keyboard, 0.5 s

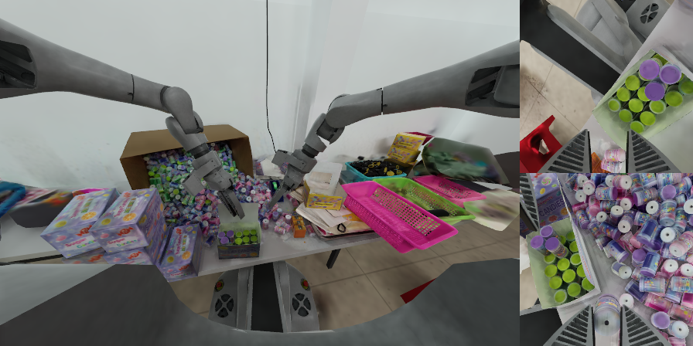R 58 406 465, -45 89 -1, 29 15 95, 28. L -80 395 384, 42 89 -16, -65 42 64, 39. Base. Camera 603, 0 50 86, 100 0 0

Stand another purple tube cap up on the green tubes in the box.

R> a2 r95 s18 j30 x4 L> d32 r71 w10 k12 q12 l23 z4
